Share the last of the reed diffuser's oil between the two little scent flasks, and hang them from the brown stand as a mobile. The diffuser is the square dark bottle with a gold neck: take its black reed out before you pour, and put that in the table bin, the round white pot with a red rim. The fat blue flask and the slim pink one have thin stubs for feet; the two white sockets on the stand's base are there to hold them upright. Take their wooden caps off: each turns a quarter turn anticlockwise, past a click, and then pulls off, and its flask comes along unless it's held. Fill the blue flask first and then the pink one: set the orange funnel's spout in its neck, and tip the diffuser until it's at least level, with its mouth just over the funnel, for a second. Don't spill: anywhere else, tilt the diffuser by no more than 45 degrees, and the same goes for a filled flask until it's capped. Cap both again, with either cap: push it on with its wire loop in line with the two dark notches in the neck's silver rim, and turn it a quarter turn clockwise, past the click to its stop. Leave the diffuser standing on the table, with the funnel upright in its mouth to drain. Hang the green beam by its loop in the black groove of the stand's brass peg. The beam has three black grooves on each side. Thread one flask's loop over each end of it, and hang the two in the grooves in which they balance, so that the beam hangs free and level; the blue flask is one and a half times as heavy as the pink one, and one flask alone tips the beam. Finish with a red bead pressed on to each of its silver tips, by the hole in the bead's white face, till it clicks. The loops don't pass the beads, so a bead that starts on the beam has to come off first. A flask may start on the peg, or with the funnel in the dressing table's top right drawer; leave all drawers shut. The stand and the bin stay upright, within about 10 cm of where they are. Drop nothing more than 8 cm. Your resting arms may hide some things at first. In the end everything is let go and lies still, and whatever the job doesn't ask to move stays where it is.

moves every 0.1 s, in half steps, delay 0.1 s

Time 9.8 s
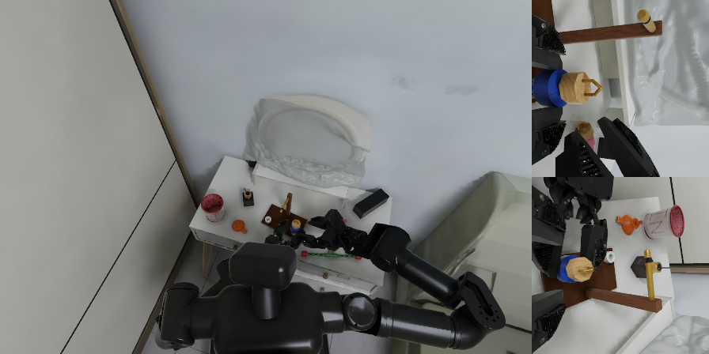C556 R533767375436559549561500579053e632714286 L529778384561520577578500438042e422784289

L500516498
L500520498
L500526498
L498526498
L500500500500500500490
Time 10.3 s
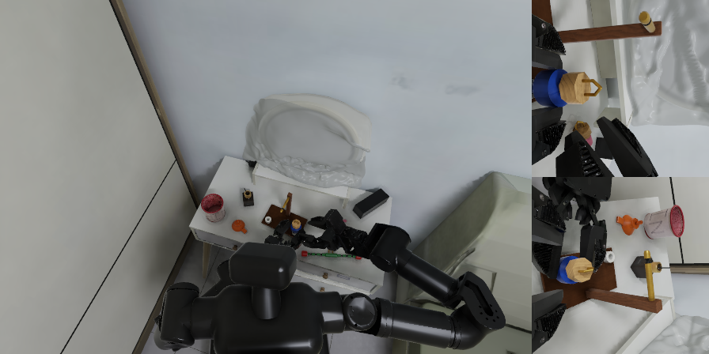C556 R533767375436559549561500579053e632714286 L530778384561517577578500438042e421783288

hold
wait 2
L500510498498500502490
L500516496496500506490
L500516496496500506490
L500518498
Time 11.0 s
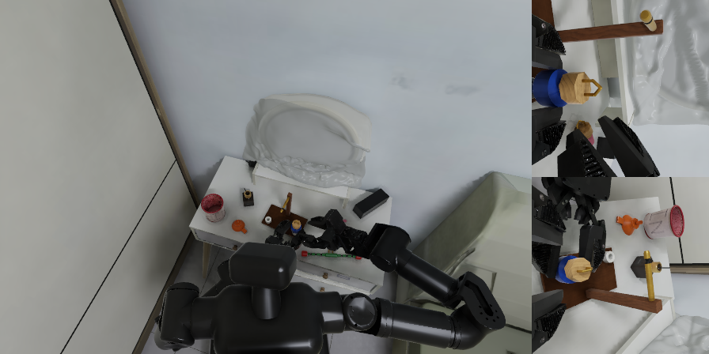C556 R533767375436559549561500579053e632714286 L530778384561519577578500438042e422784288

L500524500
L500526498
L498522498
L500506498
L500506498
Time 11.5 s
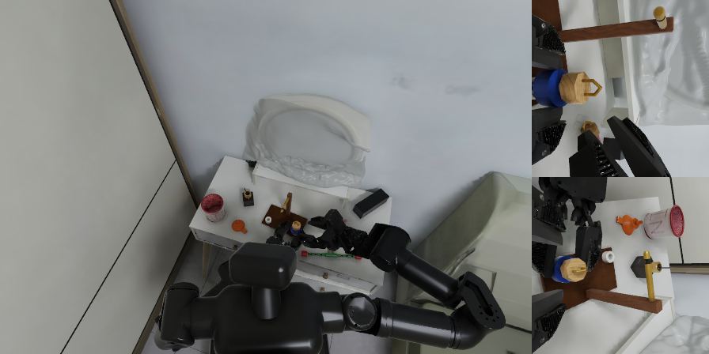C556 R533767375436559549561500579053e632713287 L530781384561520577579501438042e422783288

L500506500
L500506500
L500506498
L500506498
L500506500
L500506500
L500506498
L500506498
L500506500
L500506500
L500506498
L500506498
L500506500
L500506500
L500506498
L500506498
L500506500
L500506500
L500506498
L500506498
L500506500
L500506500
R496500504493492490500 L500506498
R492502508489482483500 L500506498
R495496520491476478500 L500506500
R497498520491478478500 L500506500
R495496520491478478500 L500506498
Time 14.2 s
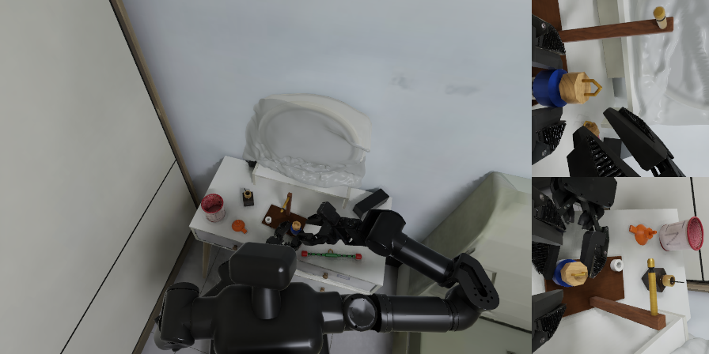C556 R532769376438570536550500587053e631710300 L530781384561520577579501438042e422783288

R493498518489478479500 L500506498
R491508521493488486500 L500506500
R489514519498496494500 L500506500
R489520511 L500506498
R492516504 L500506498
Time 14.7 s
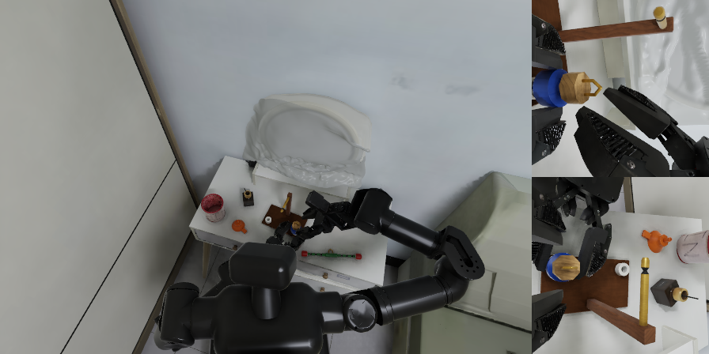C556 R529770380443579524539500592053e627706317 L530781384561520577579501438042e422783288

R494514502 L500506500
R494514504 L500506500
R494514502 L500506498
R494514502 L500506498
R494514502 L500506500
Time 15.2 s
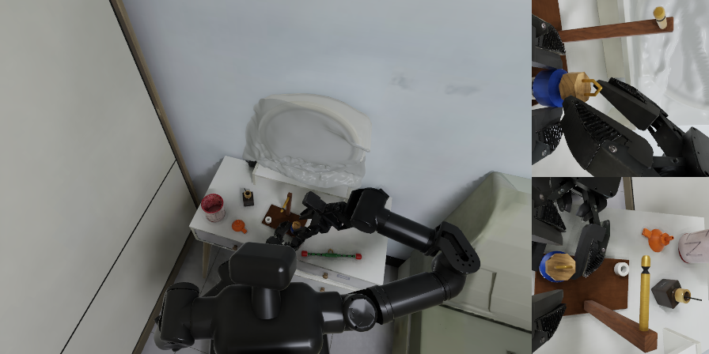C556 R527773381443579524539500592053e626706319 L530781384561520577579501438042e422783288

R494514502 L500506500
R496510500500500498460 L500506498
R500504500500500498460 L500506498
R500502498500500500460 L500506500
R502502500500500500470 L500506498
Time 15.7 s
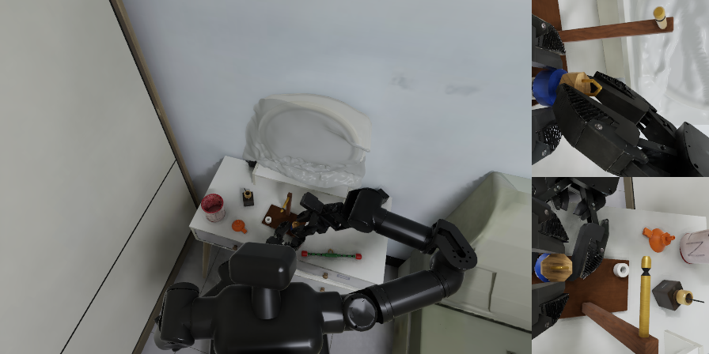C556 R526775382443579524539500592032e625706321 L530781384561520577579501438042e421783288

R502502500500500500470 L500506498
R502502500500500500470 L500506498
L500506498
L500506498
L500506500
L500506500
L500506500
L500504498
L500504498
L500504500
L500504500
L500504498
R500502498500486500490 L500504498500512500490
R500502498500470500490 L502504498500524500490
R500502498498466500490 L500504498500528500490
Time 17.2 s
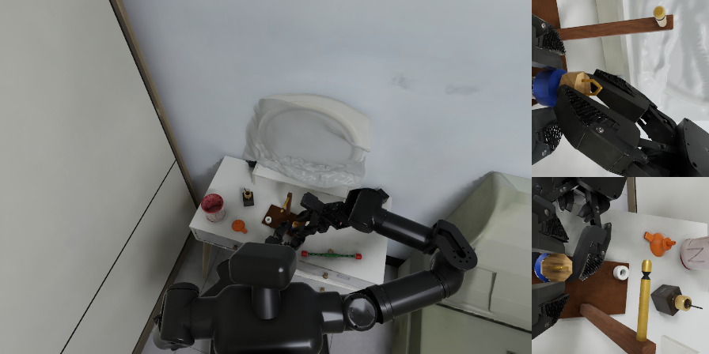C556 R526775381442579520532499595032e625706321 L530781383565519574575501434042e419783289

R500502498498468500490 L500504498500528502490
R500500498498468500490 L500504498500528502490
R500500500498466500490 L500504498498528502490
R500502500500466500490 L500504498498528500490
R500502500500468500490 L500504500500528500490
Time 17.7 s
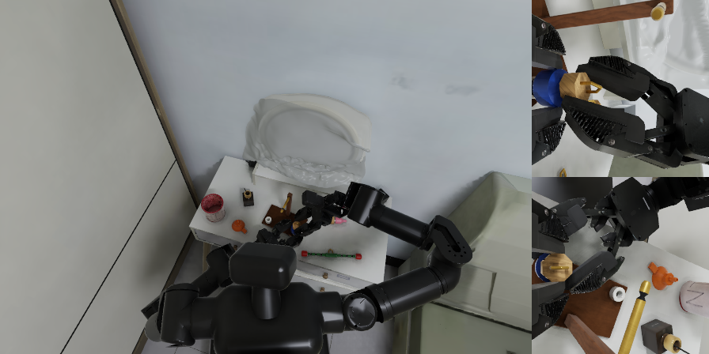C556 R526775381439579500501500600032e624707324 L531781382581519555556501417042e411778297

R500500500498468500490 L500504500500526502490
R500500500498466500490 L500504498500526502490
R500502500500466502490 L500504498498528502490
R500502500500468502490 L500504498498528500490
R500500500498468500490 L500504498500528500490
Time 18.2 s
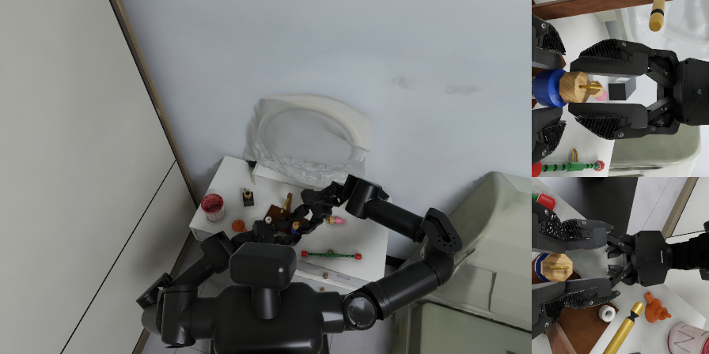C556 R526775380441579482470500595032e620707330 L531781382592520533534501406042e407774305

R500500500498466500490 L500506498500528502490
R500490502500480500490 L500506500500516502490
R500482504 L500504502
R498482502 L500504500
R498480502 L500504500
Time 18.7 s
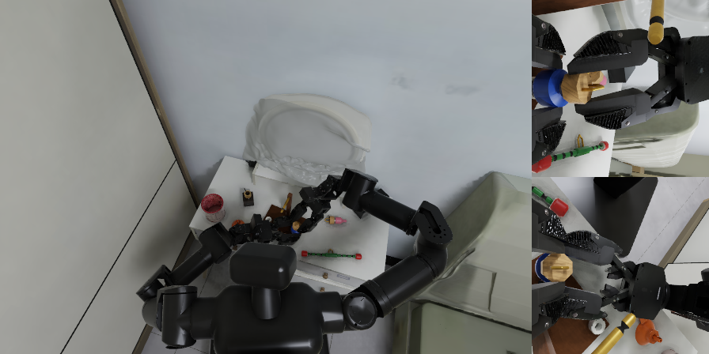C556 R526774380446579471454501589032e617707335 L531781381596519519519501402042e407772311

R498478502 L500504500
R498476502 L500504500
R498478502 L500504500
R498480502 L500504500
R496480500 L500504500
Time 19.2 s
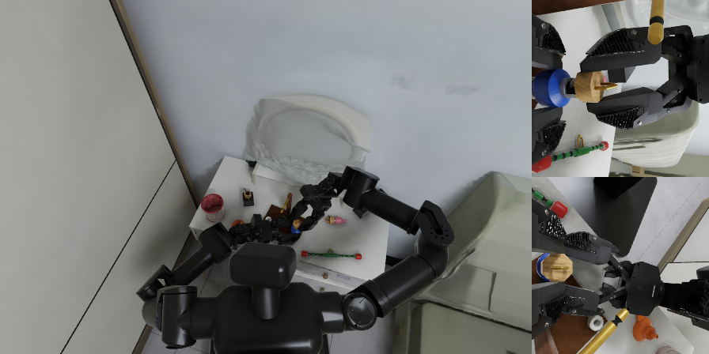C556 R526771380446579471454501589032e617706335 L531781381596519519519501402042e407772311

R496484500 L500504500
R496488500 L500504500
R496492498 L500504500
R496492498 L500504500
R498496500 L500504500
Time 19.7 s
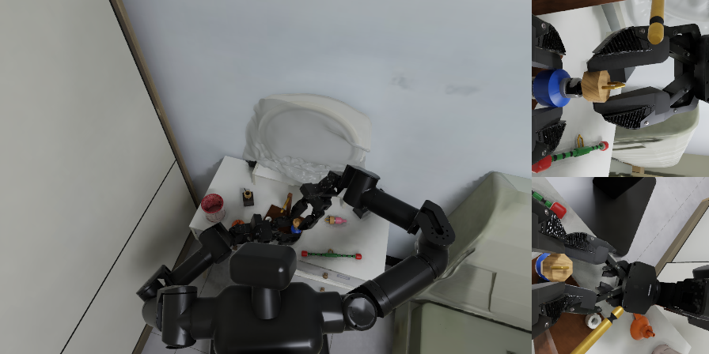C556 R526769380446579472454500589032e617705334 L531781381596519519519501402042e407772311

R498496500 L500504500
R498496500 L500504500
R498496500 L500504500
R498496500 L500504500
R498496500 L500504500
L500504500
L500504500
L500504500
L500504500
R528492496500510500490 L500504500498500502516
R558486493498518500490 L500504500498500502516
R556488493500518500490 L500504500500500500514
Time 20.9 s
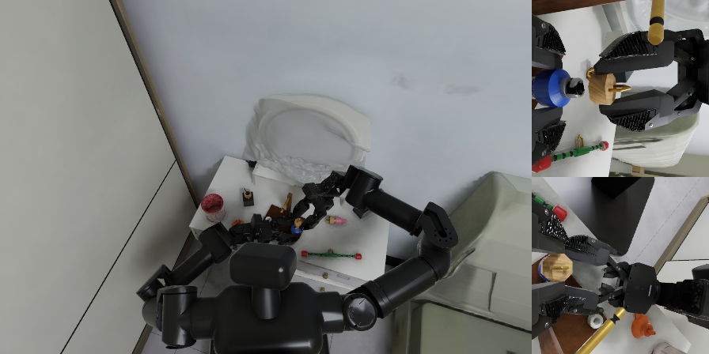C556 R530767380444579474458500591032e619705332 L531782381596520519519500402045e407772311

R544518494500514500490 L502494500502500498507
R544544496500514500490 L502494500
R540548496498512500490 L502492500
R536552494498512500490 L480486495
R536560498498512500490 L457482490
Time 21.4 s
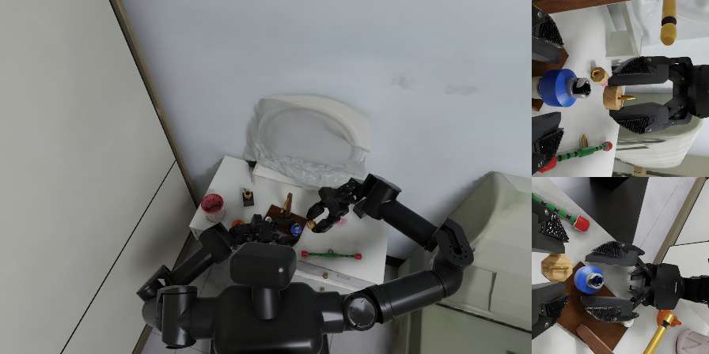C556 R541772380441579482470499595032e626708321 L530783381596521519519500402056e406772310

R538562496496512498490 L452482493
R528552496498510498490 L448474505500496498474
R522546497500508500490 L443464515496494500474
R518542497 L443464521496492500479
R512536497 L445464525496492500491
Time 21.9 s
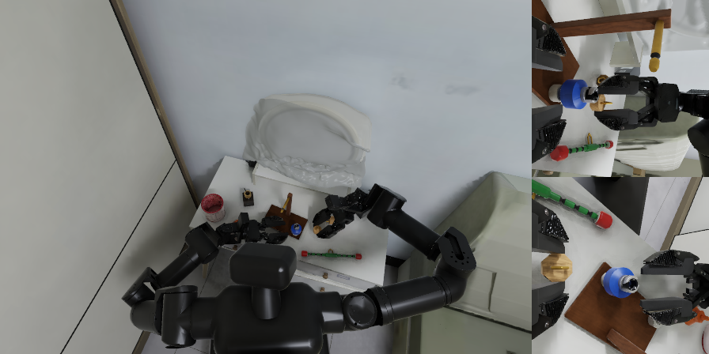C556 R548784380440579486477500597032e627711316 L517779382595522521522498402036e397767307

R504530498 L444462529494490500500
R502528496 L440458533494488502500
R502520496 L463468522498492502500
R502510498 L463468522498494500500
R500506500 L453464525494492500500
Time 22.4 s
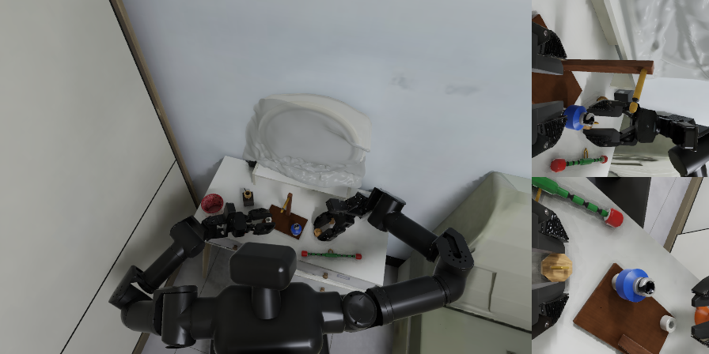C556 R549789379440579486478500597032e627712316 L505772388593525527530492405031e390761306

R502506500 L438458536494490502500
R502504498 L461468524498494500500e492490500
R502504498 L463472526498496500500e496494504
R500506498 L454474531492496500500
R500506498 L440468541492494502500
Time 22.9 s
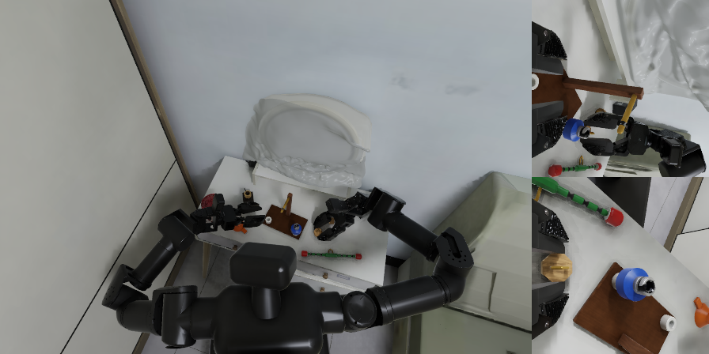C556 R549789380440579486478500597032e627712317 L494767394591528530535487407031e387757307

R502504498 L443476549494504502500
R502504496 L449486553494512502500
R502506498 L453494557492512502500
R502506498 L461498554492518502500
R500504496 L461504558492522502500
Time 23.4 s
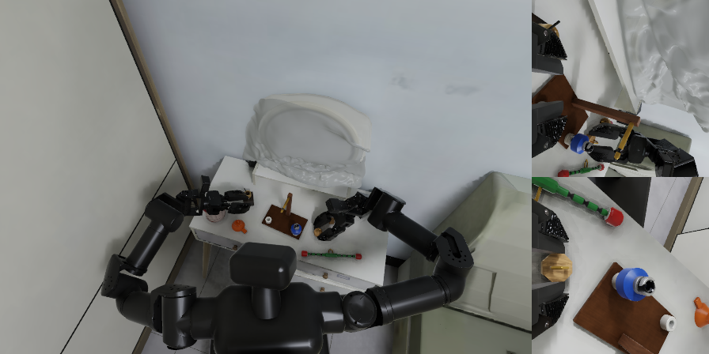C556 R549789380440579486478500597032e627712317 L480764405592533521528479406031e387751316

R502504496 L465504558494520502500
R502506498 L480498539498512502500
R502504498 L486498531498510500500
R500504498 L485500527496512500500
R500506498 L484500531498510500500
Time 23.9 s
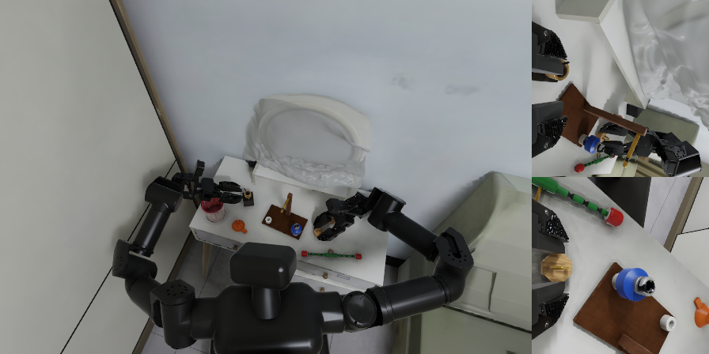C556 R549789380440579486478500597032e627712317 L472767415594535505515474405031e393747330

R502504498 L489496525500510500500
R502504498 L491498521500508500500
R502506498 L495498516500506500500
R502506498 L495496512500506500500
R502504498 L497496512
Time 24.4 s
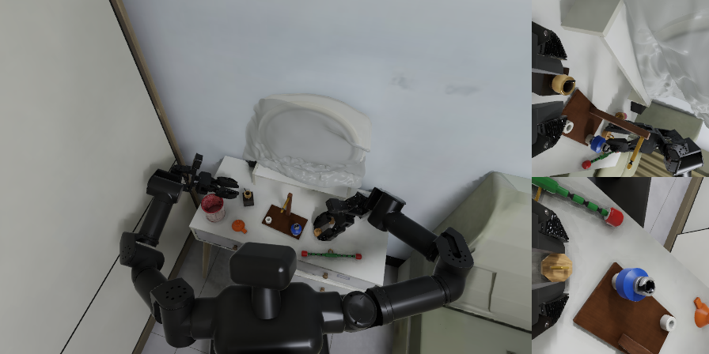C556 R549789380440579486478500597032e627712317 L469768419594535498509472405031e399744337

R502504498 L497496512500504500500
R502506498 L497498510498506500500
R502506498 L498496508
R502504498 L502494506
R502504498 L502494502
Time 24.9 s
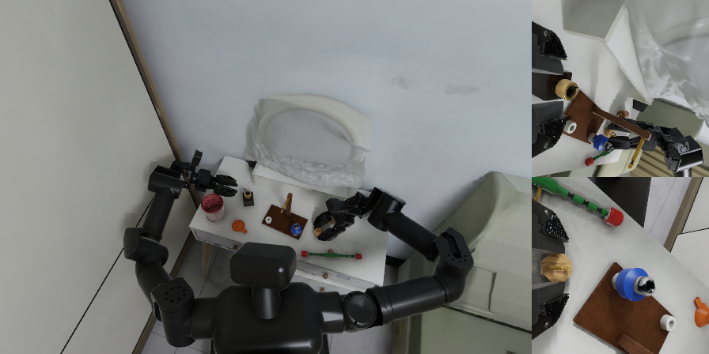C556 R549789380440579486478500597032e627712317 L467768422593536494506470405031e402742341

R500506498 L504496502
R500506498 L504496500
R502504496 L504496500
R502504496 L504496500
R502506498 L504496500
R500506498 L504496500
R502504498 L504494500
R502504498 L504496500
R502506498 L502496500
R502506498
R502504498
R502504496
R500506496
R500506498
R502504498
R502504498
R500504496
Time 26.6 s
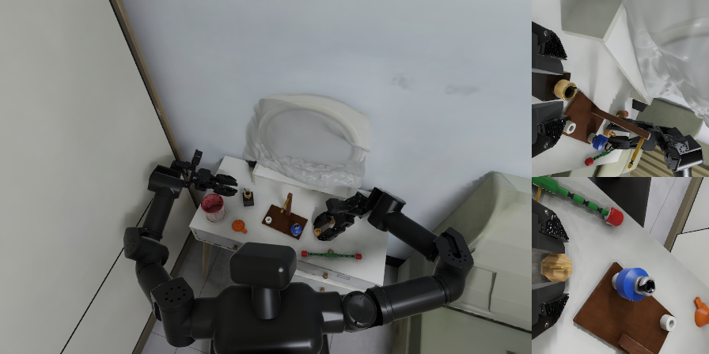C556 R549789380440579486478500597032e627712317 L468768422593535494505470405031e402742341

R500504496
R502506498
R502506498
R502504498
R502504498
R502504498
R502504498498502500515 L522508499
R502506498498502500515 L544514498502500502500
R500504498500500498513 L552520495
R500504498500500498507 L544520496
R508476500 L524514497498500500469
R516446503 L508508498498500500469
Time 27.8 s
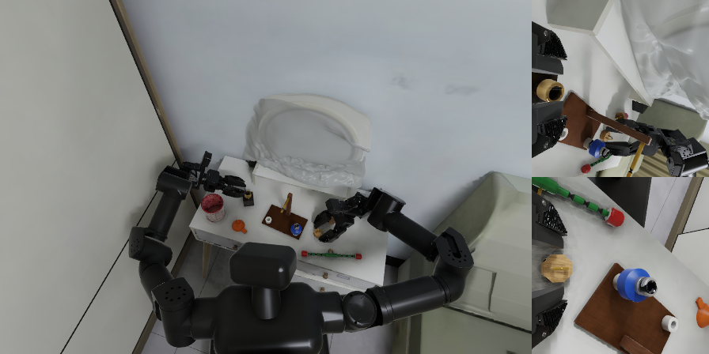C556 R549789379440579486478501598045e627712316 L477770422593536494505472404028e404744342

R521444511504504494500 L498504500498500500477
R523458515505506486500 L498504500498500500494
R525480517505508476500 L498506500
R525492521506510470500 L498506500
R525500519506510468500 L498504500
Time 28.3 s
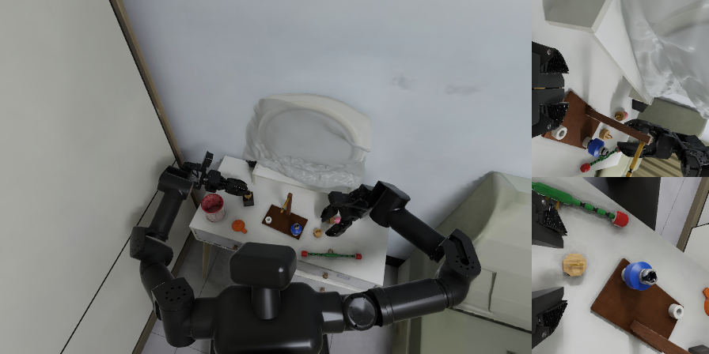C556 R556781382450586491484501599046e628709315 L478770421593536494505472404001e405744342

R525500517508510467500 L498504500
R525498517508510465500 L498506500
R523498519506510466500 L498504500
R523500519506510468500 L498504500
R527502517506512468500 L498506500
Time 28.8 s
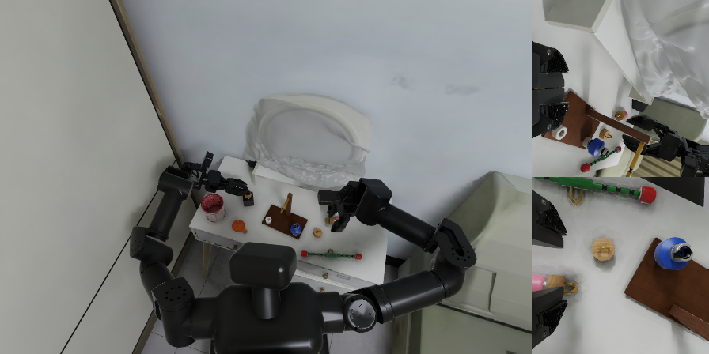C556 R563781388478598500494499600046e625705321 L478770421593536494504472404001e405744342

R525502513504510468500 L498504500
R521502511505508474500 L498504500
R517504509503506480500 L498506500
R510504503501504488500 L498504500
R508502504501502490500 L498504500
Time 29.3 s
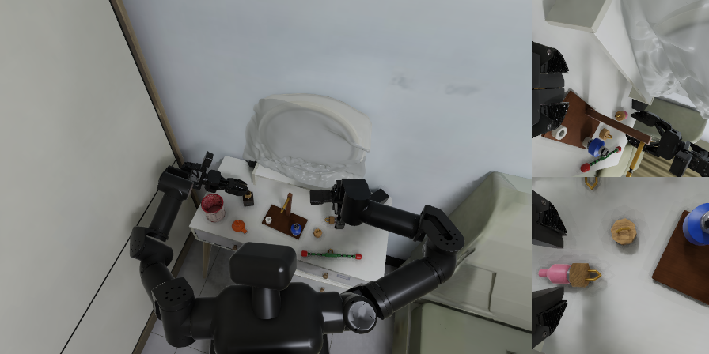C556 R569781391501600505502495600046e620702330 L478770421593536494504472404001e405744342

R512502505501504488500 L498504500
R510502505501504486500 L498504500
R512502505503504486500 L498506500
R512502507503504486500 L498504500
R508502504502504492500
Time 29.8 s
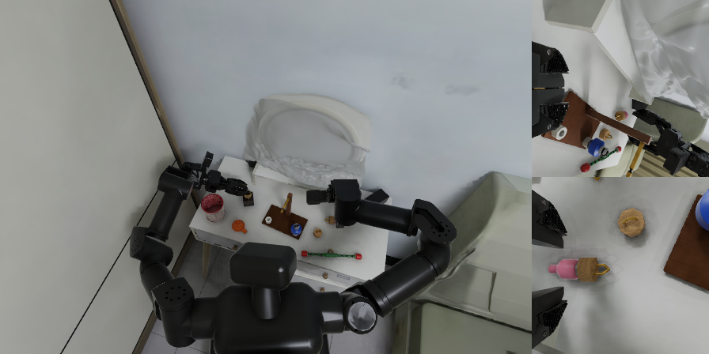C556 R572781393512599507505493600046e616700335 L478770421593536494504472404001e405744342

hold
L498504500
L498504500
hold
R504522502 L490476509
R506544504 L481450515
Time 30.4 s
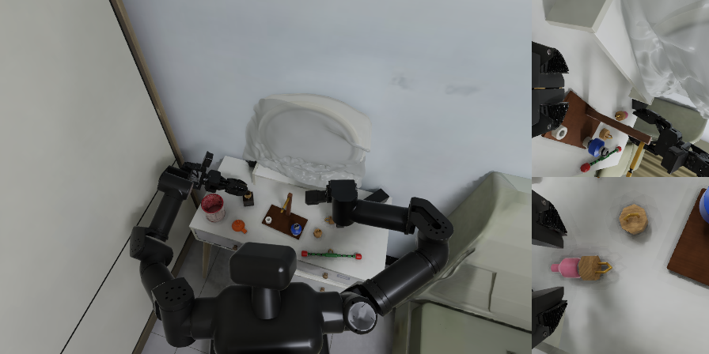C556 R572782393514599507506492600046e615700336 L477770421593536493505471404001e405743342

R508554500 L477430521
R506548500 L475424521
R502528500498500500460 L475426521
R500510498498500500460 L475428519
R498500500500500500463 L466442496506500504499
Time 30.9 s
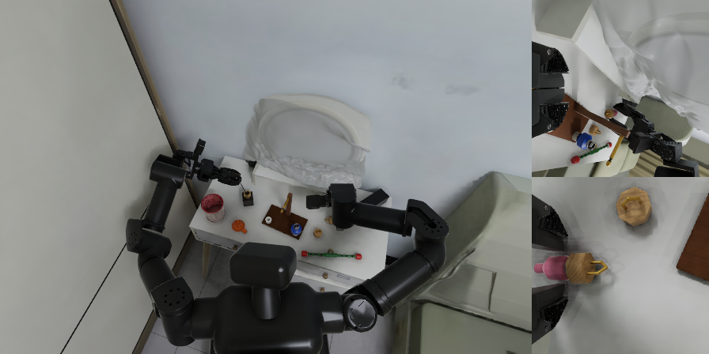C556 R574791394515599507506492600033e615704337 L471755426593536494505471405001e404735345

R498500500500498500474 L456454472511500509499
R498500500500498500474 L454464465511500509499
R498500500500500500474 L456470460511500511499
L451476455511500511499
L449478455511500511499
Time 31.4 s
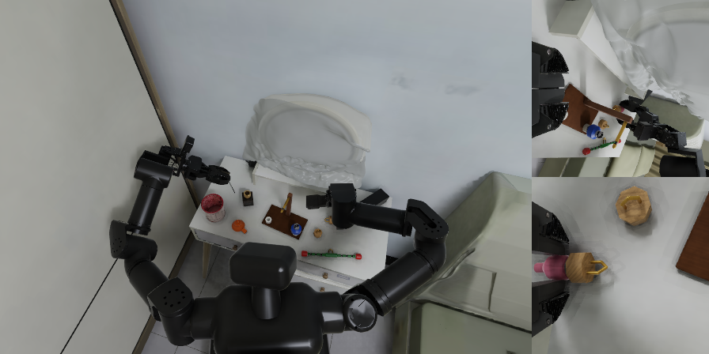C556 R574791394515599507506492600028e615704337 L460746419590544496507478403001e394731339

L447486455511500511499
L449492453511500513499e447478445
L447496453511500513499e451476443
L456516460509502512499
L466536468507502510499
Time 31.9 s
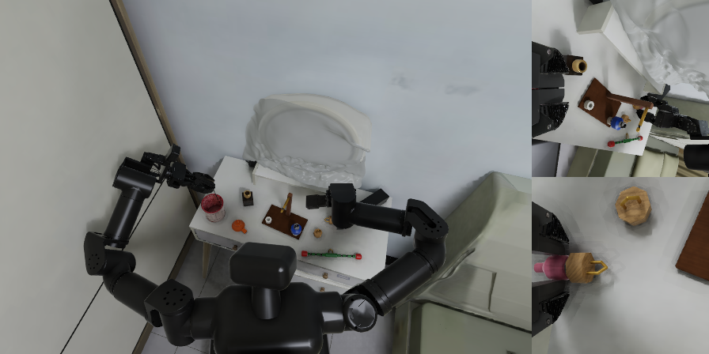C556 R574791394515599507506492600028e615704337 L447744408584554501510487401001e382727327

L485556481
L495556490
L504548496
Re496488502 L502528498
Re496488502 L502522500
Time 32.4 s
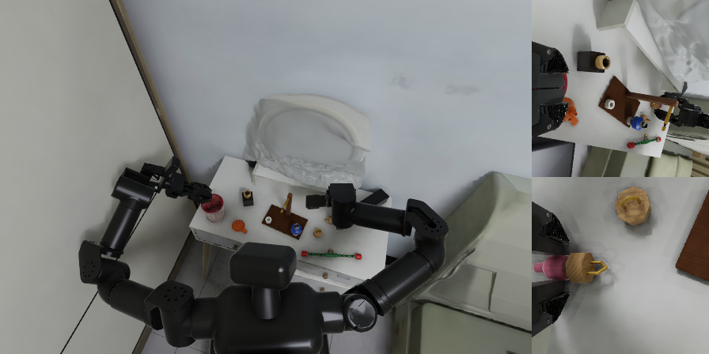C556 R574791394515599507506492599028e615704337 L444756404582557502509489401001e379730321

L500522500
L500524500
L500520500
L502514500
L502514500
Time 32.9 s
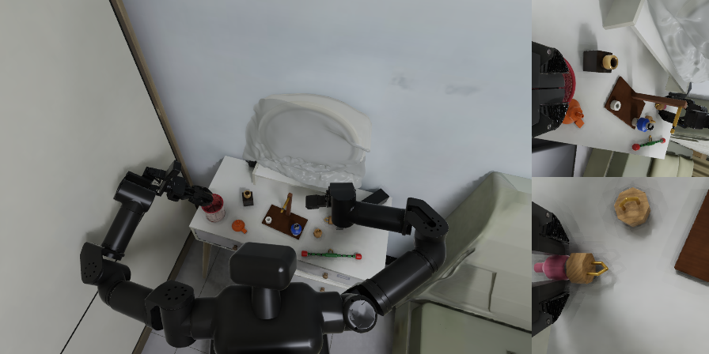C556 R574791394515599507506492600028e614702338 L444761404582557502509489401001e379731320

L502512500
L500512500
L502512500
L502508502
hold
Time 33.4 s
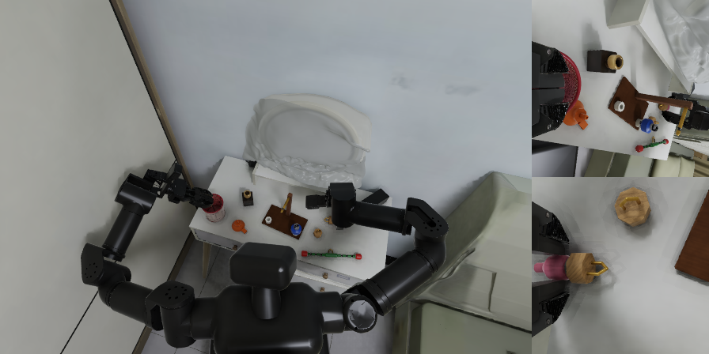C556 R574791394515599507506492600028e615702338 L444765404582557502509489401001e379732319

hold
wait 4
R500470500 L500498500502500498516
R498440498 L500498500502500498516
R496450502 L500500498500500500513
R477462491 L498498500500500500506
